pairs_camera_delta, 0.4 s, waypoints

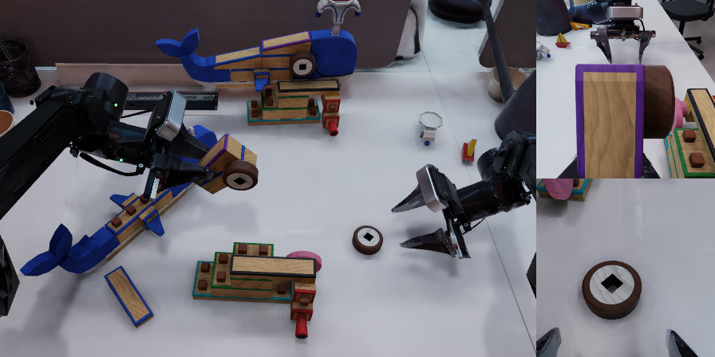R 234 82 799, -85 36 38, -6 -79 60, 65. L -87 -22 701, 95 22 21, -5 79 -61, 31. Camera 707, 1 -64 -77

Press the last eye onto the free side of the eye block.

R: position x=-13 y=+8 z=+4 rotation rx=-2.0 ry=-1.4 rz=+1.5 grip=+1 | L: position x=+0 y=+0 z=+0 rotation rx=+0.1 ry=+0.0 rz=+0.0 grip=-13
